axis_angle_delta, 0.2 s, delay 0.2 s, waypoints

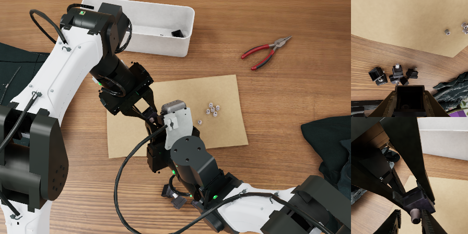R 348 56 135, 78 54 -32, 47 -84 -27, 22. L 378 70 130, -22 -48 -85, 61 -75 26, 25. Camera 6 -7 910, 42 2 -91, 1 -100 -2

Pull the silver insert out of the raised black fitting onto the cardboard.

right position: 0.0 -0.1 -0.2; rotation: 0.26 -0.21 -0.94 0.2; gripper: 2.3
left position: 0.0 0.0 -0.1; rotation: -0.36 0.58 -0.73 0.3; gripper: 0.0
